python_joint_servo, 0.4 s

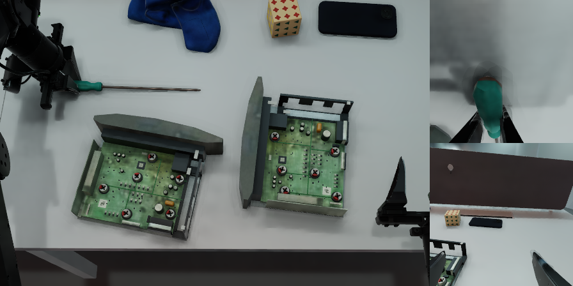R joints 1 3 1 5 3 -3, 248 -298 169, 100 -3 -1, -3 -100 5, 88. L joints 4 138 122 -73 16 -84, 474 282 16, -2 -28 -96, 100 -2 -1, 19. Camera 11 -2 847, 38 2 -93, 0 -100 -2
right.servo_j([0.018, 0.044, 0.012, 0.086, 0.052, -0.053])
right.gripper.move(0.088)
left.servo_j([0.065, 2.412, 2.137, -1.267, 0.275, -1.472])
left.gripper.move(0.019)

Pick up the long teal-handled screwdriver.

left.servo_j([0.064, 2.336, 2.211, -1.437, 0.269, -1.438])
left.gripper.move(0.000)
